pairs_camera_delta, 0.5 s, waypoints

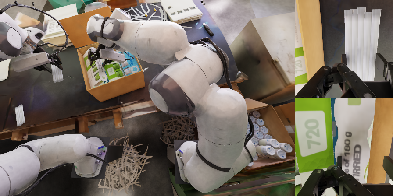R -307 -203 757, -59 50 63, -72 3 -70, 70. L -503 -156 679, 4 35 93, -93 37 -10, 51. Camera 825, -4 -35 -94

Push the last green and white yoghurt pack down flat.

R: position x=-21 y=+15 z=+27 rotation rx=+4.0 ry=+8.7 rz=-3.8 grip=+1 | L: position x=+0 y=+0 z=+0 rotation rx=+0.0 ry=+0.0 rz=+0.1 grip=-12
